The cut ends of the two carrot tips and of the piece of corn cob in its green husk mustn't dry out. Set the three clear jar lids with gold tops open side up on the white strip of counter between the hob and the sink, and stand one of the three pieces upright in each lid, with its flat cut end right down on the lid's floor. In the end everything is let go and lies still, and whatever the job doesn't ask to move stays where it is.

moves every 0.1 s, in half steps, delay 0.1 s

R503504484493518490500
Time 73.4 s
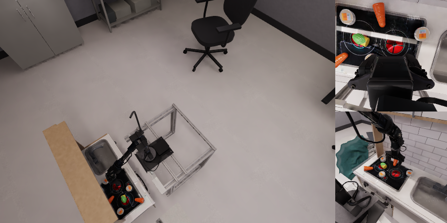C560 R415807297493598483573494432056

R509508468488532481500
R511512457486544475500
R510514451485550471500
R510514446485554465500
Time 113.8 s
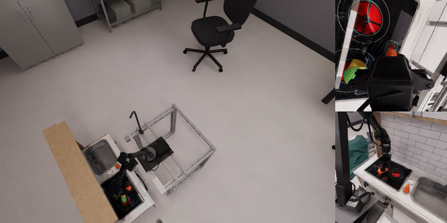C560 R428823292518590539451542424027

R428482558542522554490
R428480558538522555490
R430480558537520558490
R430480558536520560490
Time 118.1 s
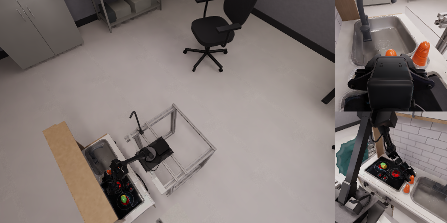C560 R398827315463544582409497460041

hold
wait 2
R509490481
R519480460
R526476442495498497500
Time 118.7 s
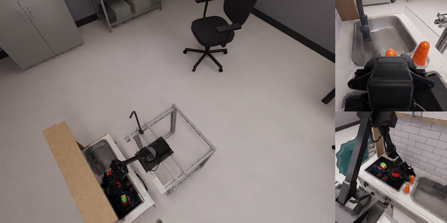C560 R399827314464544582408497461042

R534476428492496496500
R548480413477494493500
R560482404463494489500
R563482400455494485500
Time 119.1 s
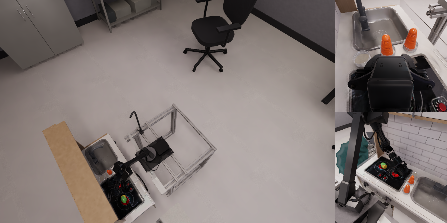C560 R407824302468553578407498463042

R565484402450492482500
R569482405450494482500
R569482405452494482500
R560486418461494483500
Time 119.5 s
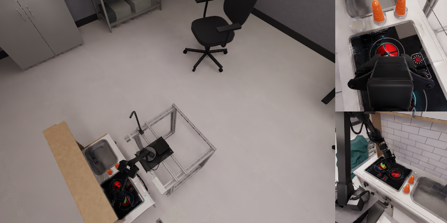C560 R420822284477580556407497465042

R550488432466494486500
R536506453476496491500
R526520469486498494500
R516516484494498495500
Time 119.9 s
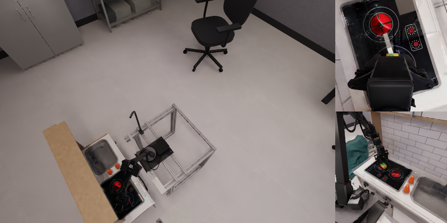C560 R428822274483591537407498464042

R508504491
R506502494
R505500494
R505500494
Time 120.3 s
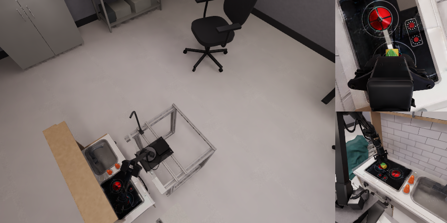C560 R428823272484592535407498464042

R506500494
R505500496
hold
hold
hold
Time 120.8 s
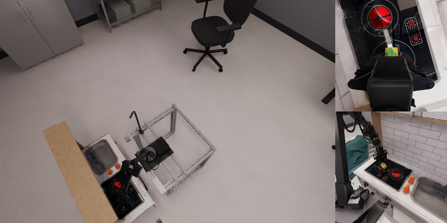C560 R429823272484592535407498464042

R500516500
R498528501501500502500
R497526503
R497522503
R498518501
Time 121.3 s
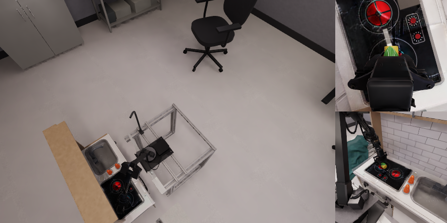C560 R429827272485592535407498463042

R498516501
R498514501
R498508501
R498508501
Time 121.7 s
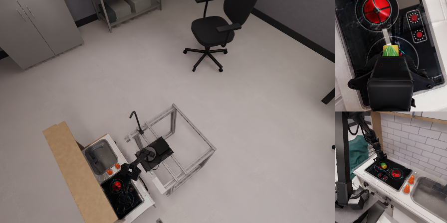C560 R429830272485592535407499464042

R498512501
R497510503
R498504501501498502460
R498500501501498502460
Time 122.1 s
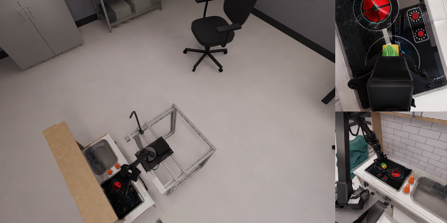C560 R429832272485592535407499464037

R498500501501500502468
R496500501501500502469
R496498501501500502469
hold
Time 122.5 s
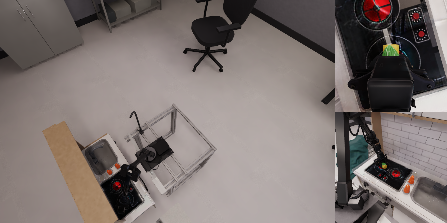C560 R429832272484592535407498463032

hold
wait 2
R493476511505488496490
R485450519511478494490
R473454527518458490490
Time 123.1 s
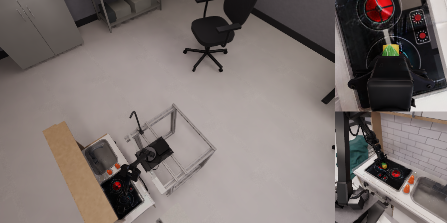C560 R429831272483592536409500458032

R464458526521442487490
R461474535528434483490
R456482541533430479490
R458488545539430477490
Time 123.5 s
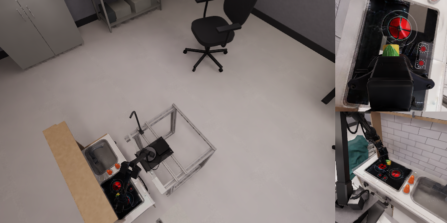C560 R422825276473588540441518422031

R459492544542432474490
R459490544545434471490
R457490543545436471490
R457488543547438468490
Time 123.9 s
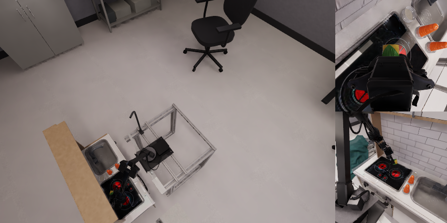C560 R413822281463580548494549413031

R458488547550442467490
R459492544550444465490
R459492544554444464490
R460490546555448462490
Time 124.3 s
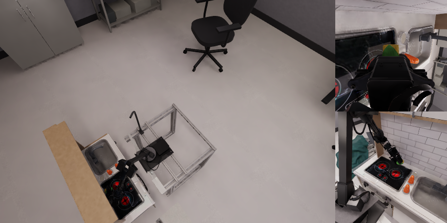C560 R404820287455571555544571445031

R462492546557452461490
R459490542557454461490
R456490541558456459490
R456488541560458456490
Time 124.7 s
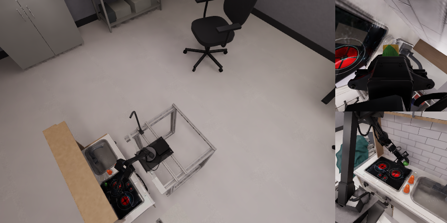C560 R395818292449559562576565501031

R459488542561462455490
R463494541558466459490
R464494539556470459490
R471500534548478466490
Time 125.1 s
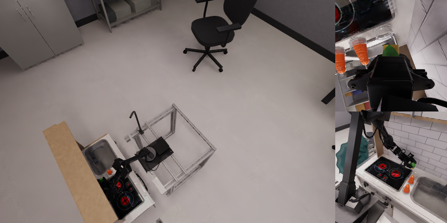C560 R388818299444547568583527549031

R476508529538484473490
R486522517520492485490
R493532511505500496490
R496522508
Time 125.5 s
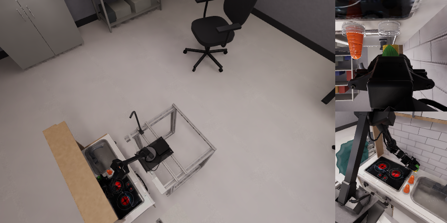C560 R385822303442540571579503562031

R498506507
R498498507
R497498505
R496496508
R496498508
R497498505
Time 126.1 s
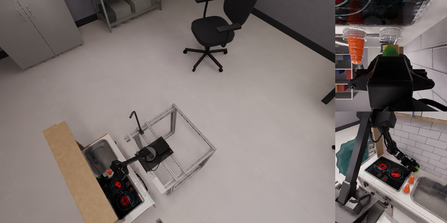C560 R385823303443540572579502562031

hold
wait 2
R499508504
R497516505
R499522504
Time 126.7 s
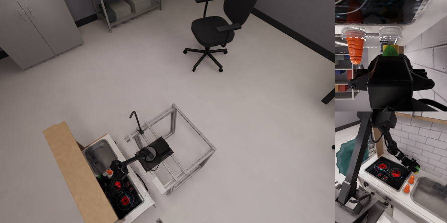C560 R384824304443539572579502561031

R501524504
R500522500
R500516500
R499512503
